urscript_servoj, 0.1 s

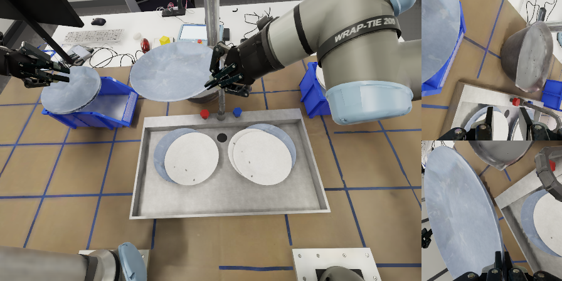R joints 96 -88 101 -124 -45 45, 523 3 367, 17 72 -67, -44 -55 -71, 5. L joints -53 -108 -79 -100 46 21, 640 463 318, 26 -69 -68, 30 -61 73, 31. Camera 227 -10 687, 41 4 -91, -2 -100 -6
servoj([1.6710, -1.5309, 1.7633, -2.1621, -0.7896, 0.7851]) # right
rq_move(241) # right
servoj([-0.9177, -1.8894, -1.3720, -1.7520, 0.7951, 0.3610]) # left
rq_move(166) # left

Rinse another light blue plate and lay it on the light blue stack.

rq_move(254) # right
servoj([-1.0621, -1.7904, -1.4145, -1.8392, 0.7733, 0.3473]) # left
rq_move(165) # left
